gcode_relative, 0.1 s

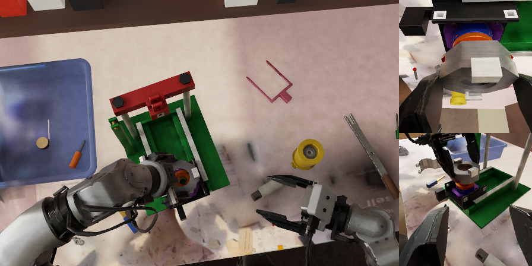R 203 -106 128, 40 89 -22, 91 -41 0, 56. L 254 44 94, 15 -47 -87, 96 26 2, 62. Camera 107 22 899, 27 -3 -96, -9 -100 0

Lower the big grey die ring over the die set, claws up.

T1 G91 G1 X0.0 Y0.0 Z0.0 A0.0 B0.0 C0.0 S57.5
T2 G91 G1 X0.2 Y0.3 Z-1.4 A0.0 B0.0 C0.0 S20.5
